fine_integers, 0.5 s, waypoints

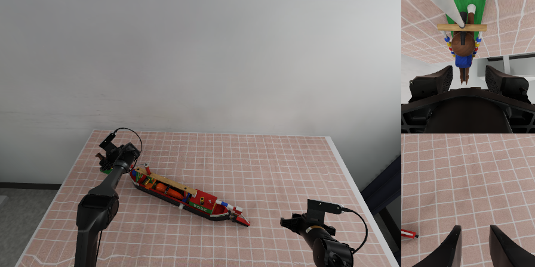R 255 -342 214, 67 -11 -73, -16 -99 0, 24. L 555 423 103, 30 72 -63, -93 37 -1, 53. Camera -43 -37 890, 70 2 -71, 3 -100 0
25523,-34212,21386,28571,-2235,11258,2400,55463,42293,10264,-13062,19221,6151,5302

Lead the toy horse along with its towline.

25529,-34186,21339,28582,-2278,11229,2436,54976,41541,13216,-12720,19147,5744,5350
